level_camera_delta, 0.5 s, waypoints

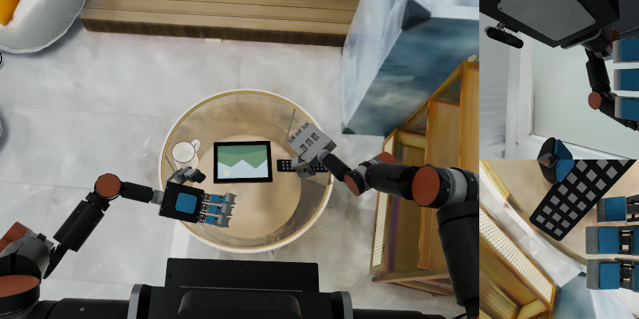R 237 1207 468, 51 85 -16, -2 -17 -98, 23, tips -100 -60 139, -100 -112 136, -62 -109 119, -38 -126 117. L -87 980 304, 43 -89 -17, 67 44 -60, 65, tips -101 57 140, -113 137 143, -84 151 141, -55 163 136. Camera 1236, -1 93 37, 100 1 0

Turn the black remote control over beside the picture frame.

R499503500500500500499t501500500i500500500m500500500r500500500 L500500500500500500503t500500500i500499500m500499500r500499500
